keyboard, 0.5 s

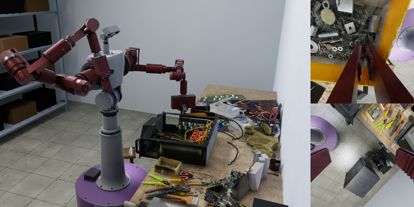R -230 422 1368, 24 97 -10, 35 -18 -92, 92. L 190 800 1906, 0 100 0, -98 0 -20, 6. Camera 835, 0 34 94, 100 0 0

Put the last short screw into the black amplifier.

R> x1 L> f5
